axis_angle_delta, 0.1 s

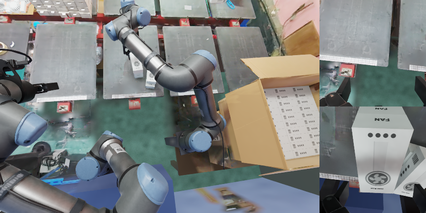R 616 -46 155, -50 -1 -87, 2 -100 0, 88. L 373 363 409, 45 -2 -89, 0 -100 2, 88. Camera 79 3 986, 21 -15 -97, -22 -97 11

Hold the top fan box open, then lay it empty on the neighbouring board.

right position: -0.6 0.1 -0.8; rotation: -0.14 -0.83 0.54 0.2
